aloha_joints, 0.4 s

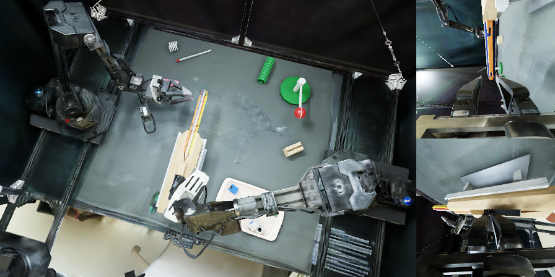R joints 27 33 -23 -32 74 -125, -147 64 139, 40 34 -85, -89 37 -27, 0. L joints 42 23 66 42 -90 91, 124 113 124, -1 -100 0, 3 0 -100, 32. Camera -204 -40 936, 24 7 -97, 26 -97 0
[0.729, 0.402, 1.151, 0.725, -1.566, 1.594, 0.51, 0.470, 0.580, -0.396, -0.566, 1.287, -2.189, 0.00]

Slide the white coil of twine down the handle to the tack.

[0.776, 0.273, 1.237, 0.657, -1.455, 1.590, 0.51, 0.470, 0.580, -0.396, -0.566, 1.287, -2.189, 0.00]
